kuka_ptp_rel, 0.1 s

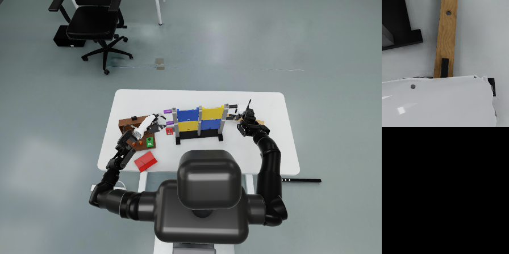R joints 77 -11 -30 31 -37 -1 -14, 604 -228 57, 14 48 -87, 99 -13 9, 31, tips -54 112 197, -55 179 187, -64 128 153, -84 130 144, -104 131 134. L joints -13 33 -71 -88 80 -12 -5, 460 191 201, 15 -98 -13, 97 12 21, 31, tips 39 125 192, 44 183 195, 56 130 159, 76 134 150, 96 137 141. Camera -93 30 1190, 47 2 -88, 3 -100 -1

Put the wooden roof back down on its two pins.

R: PTP_REL {A1 -1.05, A2 1.59, A3 0.04, A4 -2.79, A5 0.03, A6 0.55, A7 0.61}
R: GRIP(32.5)
L: GRIP(37.4)
